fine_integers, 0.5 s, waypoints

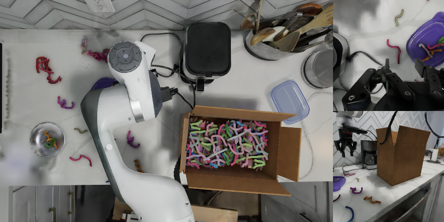R 648 249 151, -2 0 -100, -46 89 1, 55. Camera 542 154 967, 3 -2 -100, 15 -99 3
64757,24919,15064,7343,-30359,-33,5503

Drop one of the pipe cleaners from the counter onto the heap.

66549,28058,9248,7794,-30490,14,5522
